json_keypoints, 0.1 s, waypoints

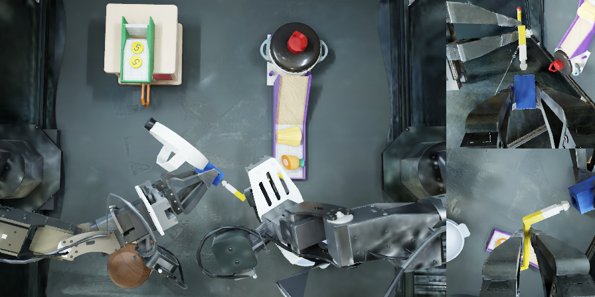R -41 -50 268, 14 37 -92, 86 42 30, 4. L -6 21 289, 42 -87 -28, 14 36 -92, 22. Camera -3 1 854, 6 -1 -100, 0 -100 1
{"right": {"points": [-57.7, -94.9, 378.0, -51.3, -55.5, 264.1, -30.5, -45.4, 271.4]}, "left": {"points": [-56.3, 124.8, 322.6, -3.3, 28.5, 270.1, -9.3, 13.3, 308.6]}}

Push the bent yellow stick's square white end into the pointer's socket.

{"right": {"points": [-54.5, -90.9, 380.9, -44.6, -50.8, 267.8, -27.6, -42.4, 274.1]}, "left": {"points": [-57.0, 124.6, 322.5, -4.9, 24.6, 280.2, -7.6, 17.4, 298.6]}}
